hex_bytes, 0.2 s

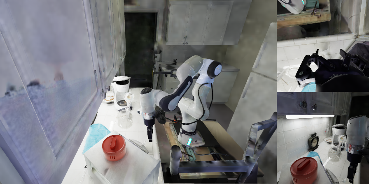R 87 666 645, 12 99 -6, -11 -5 -99, 88. Camera 999, 0 45 89, 100 0 0

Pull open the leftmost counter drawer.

9828A197A9427847AB000
